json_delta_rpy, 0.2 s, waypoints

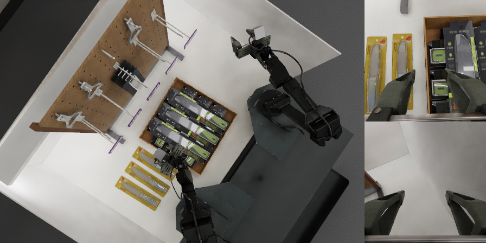R 288 -433 272, 75 -35 -56, -48 -87 -9, 69. L 270 169 107, 52 1 -86, 4 -100 1, 53. Camera 251 54 1436, 3 -4 -100, -82 -57 0

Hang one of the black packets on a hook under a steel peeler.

{"left": {"position": {"x": 7.4, "y": -33.7, "z": 3.8}, "rotation": {"roll": 0.4, "pitch": 0.5, "yaw": 0.2}, "grip": 0.79}}
